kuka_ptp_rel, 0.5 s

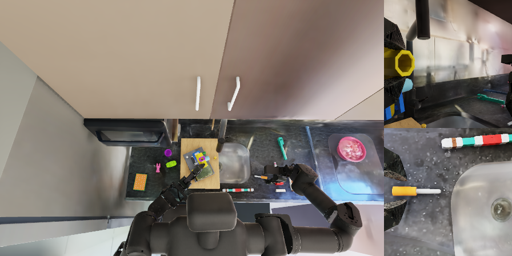R joints 10 -82 24 -103 -10 12 48, 294 -421 17, 3 26 -97, 99 -13 0, 32. L joints 31 23 -17 -126 -85 -18 6, 329 -16 211, 70 -71 1, 2 0 -100, 40. Camera 77 58 1347, 39 -1 -92, 0 -100 1

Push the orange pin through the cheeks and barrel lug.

R: PTP_REL {A1 0.08, A2 -0.05, A3 0.14, A4 0.19, A5 -0.15, A6 -0.40, A7 -0.23}
R: GRIP(0.0)
L: GRIP(0.0)
